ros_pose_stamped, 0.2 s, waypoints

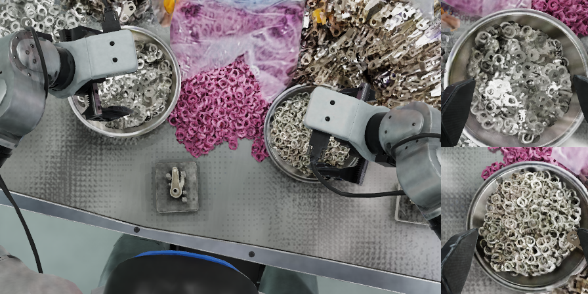R 259 -125 51, 8 52 -85, 98 -19 -2, 82. L 298 142 52, 16 -50 -85, -95 -31 0, 81. Camera 90 -15 954, 15 2 -99, 13 -99 0
right_pose: {position: {x: 0.2589, y: -0.1246, z: 0.0509}, orientation: {x: -0.743, y: -0.611, z: -0.203, w: 0.181}}
right_gripper: {position: 0.0820}
left_pose: {position: {x: 0.2975, y: 0.1421, z: 0.0517}, orientation: {x: 0.777, y: -0.566, z: 0.222, w: 0.162}}
left_gripper: {position: 0.0811}

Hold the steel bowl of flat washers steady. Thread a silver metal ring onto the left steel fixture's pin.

right_pose: {position: {x: 0.2589, y: -0.1245, z: 0.0509}, orientation: {x: -0.744, y: -0.610, z: -0.204, w: 0.182}}
right_gripper: {position: 0.0822}
left_pose: {position: {x: 0.2975, y: 0.1422, z: 0.0524}, orientation: {x: 0.777, y: -0.566, z: 0.223, w: 0.162}}
left_gripper: {position: 0.0817}
